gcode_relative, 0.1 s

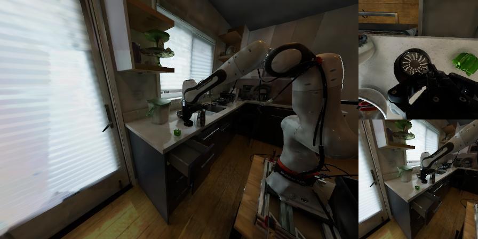R 643 47 80, 10 -9 -99, -2 100 -9, 5. Camera 159 659 413, 63 -69 -36, -74 -68 1

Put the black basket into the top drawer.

G91 G1 X-2.3 Y0.9 Z1.5 A0.3 B0.1 C0.1 S0.3
